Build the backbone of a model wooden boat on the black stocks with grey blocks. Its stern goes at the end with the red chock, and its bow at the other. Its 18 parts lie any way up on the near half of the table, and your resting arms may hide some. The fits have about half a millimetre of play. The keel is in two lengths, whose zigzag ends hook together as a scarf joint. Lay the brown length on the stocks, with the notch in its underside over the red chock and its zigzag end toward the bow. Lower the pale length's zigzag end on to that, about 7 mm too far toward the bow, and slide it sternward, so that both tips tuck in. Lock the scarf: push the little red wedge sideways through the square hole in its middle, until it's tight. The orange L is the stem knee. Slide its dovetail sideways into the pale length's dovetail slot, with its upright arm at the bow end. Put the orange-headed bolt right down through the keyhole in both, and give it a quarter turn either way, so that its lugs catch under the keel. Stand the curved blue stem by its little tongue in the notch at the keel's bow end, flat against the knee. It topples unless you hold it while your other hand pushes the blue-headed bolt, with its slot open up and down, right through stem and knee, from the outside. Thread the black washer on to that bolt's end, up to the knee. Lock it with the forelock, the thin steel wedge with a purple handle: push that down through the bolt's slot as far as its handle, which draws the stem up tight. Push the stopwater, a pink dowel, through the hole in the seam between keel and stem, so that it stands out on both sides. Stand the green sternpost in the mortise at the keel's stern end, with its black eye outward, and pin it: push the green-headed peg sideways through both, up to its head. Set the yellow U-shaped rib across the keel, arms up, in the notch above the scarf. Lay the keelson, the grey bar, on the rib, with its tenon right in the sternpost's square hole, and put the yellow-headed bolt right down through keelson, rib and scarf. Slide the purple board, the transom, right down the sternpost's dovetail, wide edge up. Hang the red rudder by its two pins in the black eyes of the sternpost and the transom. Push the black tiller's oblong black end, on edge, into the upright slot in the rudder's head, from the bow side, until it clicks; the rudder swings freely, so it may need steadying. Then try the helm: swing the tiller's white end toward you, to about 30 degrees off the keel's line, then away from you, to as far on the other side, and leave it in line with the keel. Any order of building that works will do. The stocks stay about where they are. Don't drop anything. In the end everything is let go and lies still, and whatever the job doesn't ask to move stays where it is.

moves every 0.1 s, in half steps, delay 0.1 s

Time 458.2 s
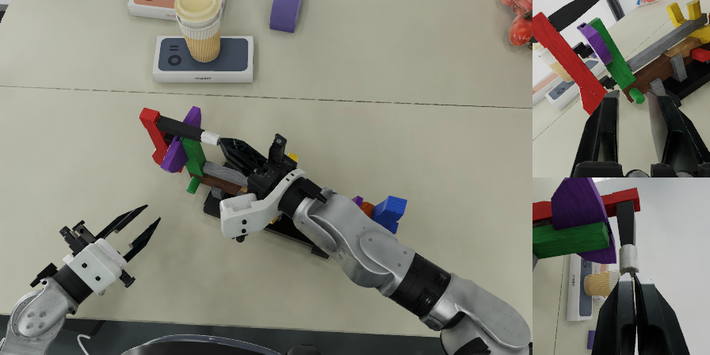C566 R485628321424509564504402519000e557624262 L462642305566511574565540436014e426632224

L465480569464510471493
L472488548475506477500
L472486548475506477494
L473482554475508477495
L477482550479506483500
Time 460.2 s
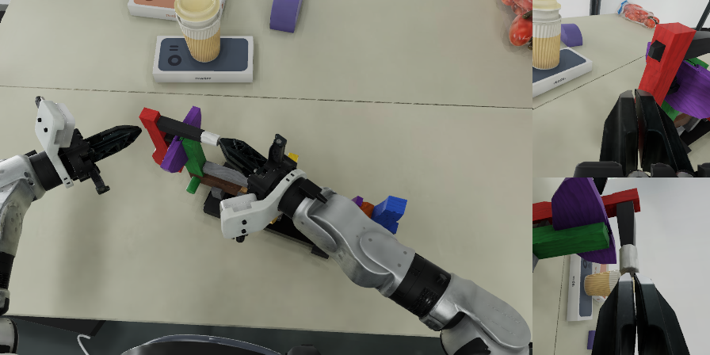C566 R485628321424509564505402519000e557624262 L457635330582514556558482420000e423627258

L501486506
L499488506
L499486506
L499486506
L499490504
L498492502
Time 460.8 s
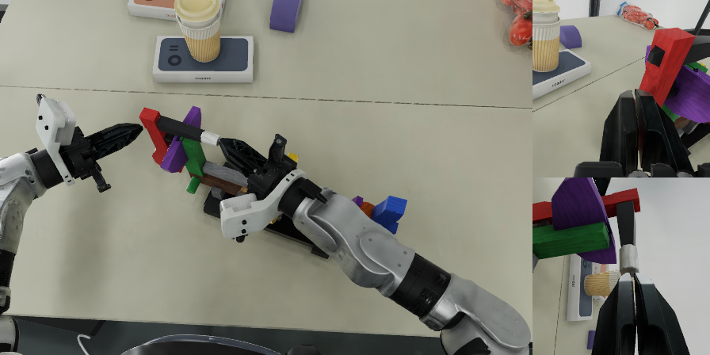C566 R485628321424509564505402519000e557624262 L457634331582513556558482420000e423627258

L498494502
L498494500
L500496500
hold
hold
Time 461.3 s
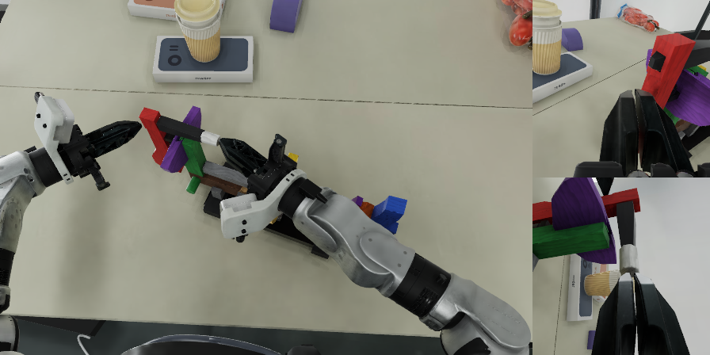C566 R485628321424509564505402519000e557624262 L457634331582512556558482420000e423627258

hold
L504500499
L506500497500502498500
L508500497
L510500497
L512500496
L512502498
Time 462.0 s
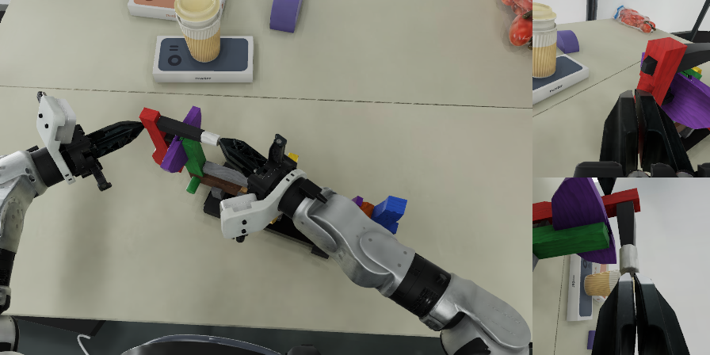C566 R485628321424509564505402519000e557624262 L459633330583512555556482419000e423627258

L510502499
L508504499
L510504497
L512504496
L510504497
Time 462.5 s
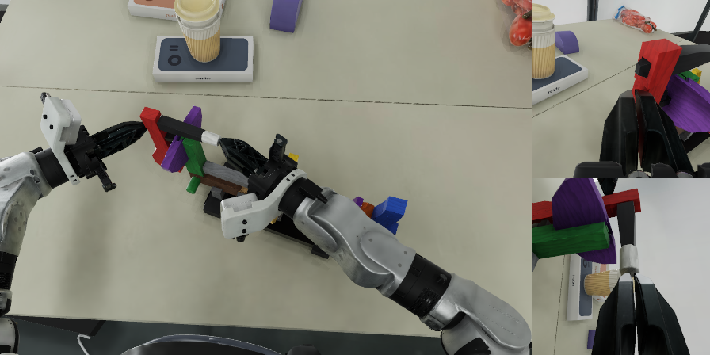C566 R485628322424509564504402519000e557624262 L459633330582512557558483420000e423627258

L510504497
L510504497
L508504497
L507506495
L507504495
L507504495
L507504495
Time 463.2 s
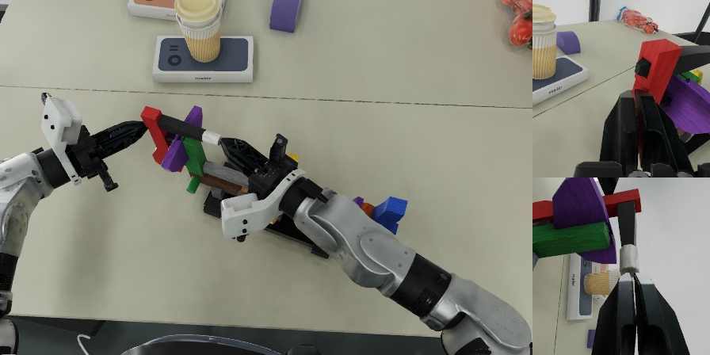C566 R485628322424509564504402519000e557624262 L460632330581512557558483421000e423628257

L505504495
L506504497
hold
hold
R513500494 L490500503
R527502488 L477500509
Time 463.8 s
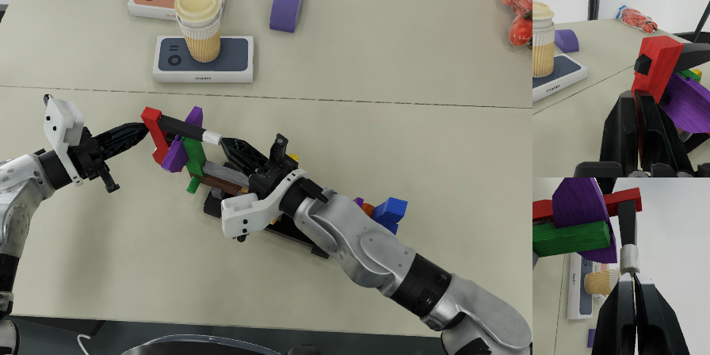C566 R486629321424510564504402520000e558624260 L460633330582512556557482420000e423628257

R541502478495504507514 L467508509499496506514
R554500478490512516510 L455514510500488512506
R562502469487518522518 L462530491503486520507
R567502462485522524511 L468544476503482522500
R552498471489518520507 L477534481507484519500
